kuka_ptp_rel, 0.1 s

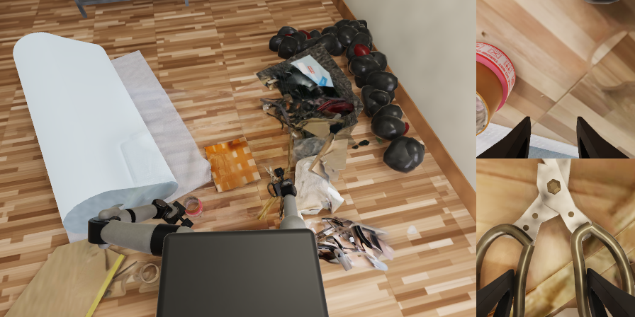R joints 7 14 3 -91 -22 47 -39, 475 -255 15, 41 19 -89, 38 -93 -2, 56. L joints -60 68 -101 -103 -30 1 -38, 269 283 137, 0 0 -100, -77 64 0, 35. Camera -121 2 1422, 49 -2 -87, -3 -100 1

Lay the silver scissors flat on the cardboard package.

R: PTP_REL {A1 0.01, A2 0.04, A3 -0.07, A4 -0.83, A5 -0.07, A6 0.88, A7 -0.22}
R: GRIP(15.0)
L: PTP_REL {A1 0.11, A2 2.87, A3 -2.45, A4 -0.77, A5 -2.30, A6 -0.06, A7 2.71}
L: GRIP(40.1)
